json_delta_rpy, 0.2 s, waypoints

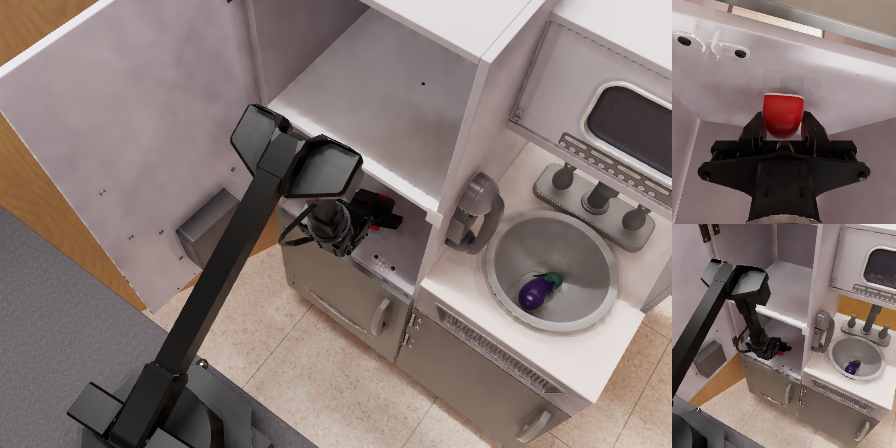R 427 60 31, 76 10 -64, -22 97 -11, 33. Camera 25 -172 827, 38 29 -88, 61 -80 0

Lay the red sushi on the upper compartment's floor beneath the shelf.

{"arm": {"position": {"x": 0.2, "y": -2.4, "z": -7.9}, "rotation": {"roll": 0.3, "pitch": 0.9, "yaw": -0.4}, "grip": 0.94}}
